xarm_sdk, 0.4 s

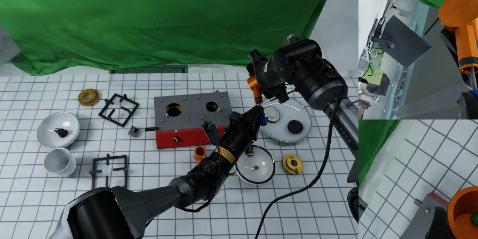R 488 -196 180, 47 -4 -88, -75 -54 -37, 48. L 385 -172 185, 76 -64 12, 20 40 89, 14. Camera 89 18 676, 49 1 -87, 1 -100 0
right.set_servo_cartesian([487.9, -195.6, 179.9, -157.1, -16.6, -61.3])
right.set_gripper_position(411)
left.set_servo_cartesian([384.6, -172.3, 184.6, 82.3, 25.8, 46.5])
left.set_gripper_position(116)

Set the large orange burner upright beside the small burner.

right.set_servo_cartesian([487.1, -195.7, 178.9, -157.4, -16.5, -61.1])
right.set_gripper_position(37)
left.set_servo_cartesian([321.9, -168.7, 196.1, 82.1, 25.7, 46.5])
left.set_gripper_position(0)
